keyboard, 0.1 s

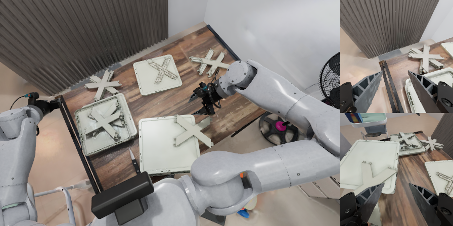R 93 701 304, -62 77 -13, -19 1 98, 56. L -553 760 361, -12 71 70, 99 0 16, 57. Camera 935, 0 93 37, 100 0 0

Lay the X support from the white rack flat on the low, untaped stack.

R> d9 r4 s17 q6
